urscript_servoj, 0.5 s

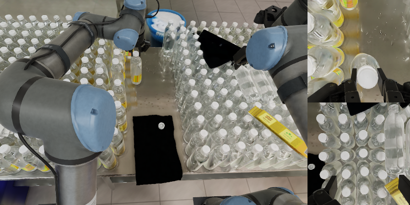R joints -81 -73 -99 -85 88 7, 438 -380 406, 23 0 -97, 2 -100 0, 88. L joints -104 -121 -73 -64 94 -15, 704 12 215, 23 1 -97, 2 -100 0, 32. Camera -3 -1 864, 54 -8 -84, -5 -100 7
servoj([-1.4173, -1.2799, -1.7217, -1.4805, 1.5443, 0.1142]) # right
rq_move(0) # right
servoj([-1.8087, -2.1095, -1.2671, -1.1142, 1.6340, -0.2647]) # left
rq_move(163) # left

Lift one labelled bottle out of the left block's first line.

servoj([-1.8087, -2.1119, -1.2711, -1.1082, 1.6340, -0.2644]) # left
rq_move(121) # left
